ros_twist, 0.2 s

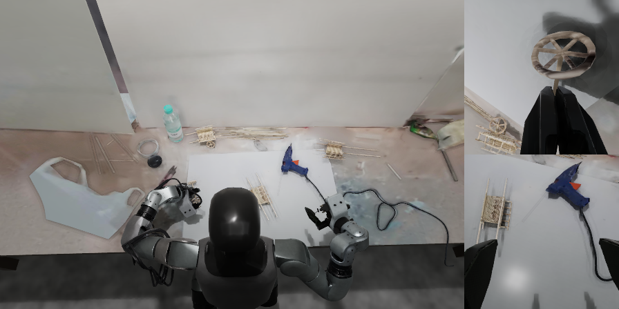R 174 -272 191, 74 34 -58, 40 -92 -2, 82. L 278 160 25, 38 -36 -85, -26 84 -47, 2. Camera -116 26 1069, 47 -1 -88, 1 -100 2

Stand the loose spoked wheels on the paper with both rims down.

right_twist: {linear: {x: 0.000, y: 0.000, z: 0.000}, angular: {x: 0.00, y: 0.00, z: 0.00}}
right_gripper: {position: 0.082}
left_twist: {linear: {x: 0.010, y: -0.037, z: 0.016}, angular: {x: 0.02, y: 0.00, z: 0.00}}
left_gripper: {position: 0.000}
